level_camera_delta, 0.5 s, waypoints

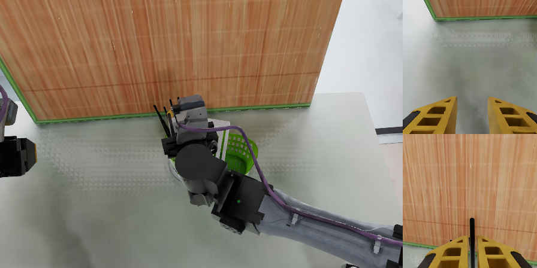R -45 522 310, -27 9 96, 96 4 26, 4. L -349 537 225, -3 88 47, 100 1 6, 25. Camera 849, -1 90 44, 100 1 0

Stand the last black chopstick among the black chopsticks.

R498555500501499502496 L500500500500500500501
